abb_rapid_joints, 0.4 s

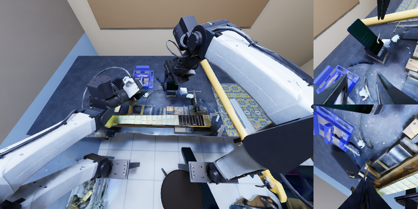R joints 25 103 103 -67 -16 88, 361 -31 226, 24 42 -88, -82 -41 -41, 3. L joints -13 71 33 18 30 34, 340 83 192, 68 -67 -30, -73 -57 -37, 40. Camera 35 0 570, 49 3 -87, 3 -100 -2
T_ROB_R: MoveAbsJ [24.7,102.8,103.3,-66.5,-16.2,88.4], vmax, fine, tool0;
T_ROB_R: g_MoveTo 2.6;
T_ROB_L: MoveAbsJ [-13.4,70.5,32.8,17.5,29.7,33.7], vmax, fine, tool0;
T_ROB_L: g_MoveTo 40.0;

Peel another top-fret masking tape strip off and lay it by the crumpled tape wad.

T_ROB_R: MoveAbsJ [25.9,108.1,110.2,-68.3,-22.2,84.3], vmax, fine, tool0;
T_ROB_R: g_MoveTo 0.0;
T_ROB_L: MoveAbsJ [-13.6,72.5,32.3,23.7,33.9,36.4], vmax, fine, tool0;
T_ROB_L: g_MoveTo 40.2;
